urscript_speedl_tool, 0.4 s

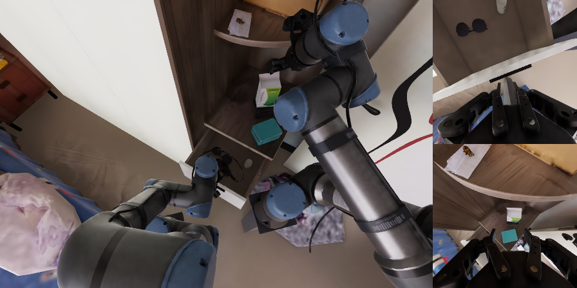R 212 545 518, -10 88 47, 98 -1 21, 69. L -35 985 232, -1 100 0, 64 0 -77, 30. Camera 1648, 0 91 42, 100 0 0

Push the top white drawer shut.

speedl(in_tool([0.000, 0.000, 0.000, 0.00, 0.00, 0.00]), a=5) # right
rq_move(57) # right
speedl(in_tool([0.111, -0.039, 0.004, 0.01, 0.34, -0.22]), a=5) # left
rq_move(166) # left
